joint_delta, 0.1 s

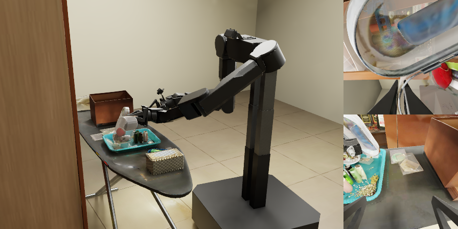R joints 3 5 -2 -104 -6 -1 32, 449 -239 107, 93 -2 -36, -3 -100 -2, 99. L joints 56 5 -99 42 -34 22 -69, 627 -48 169, 98 13 15, 13 18 -97, 8. Camera 1033 1686 823, -32 -88 -34, -94 34 0

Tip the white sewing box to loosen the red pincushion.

L488503491492490504493492
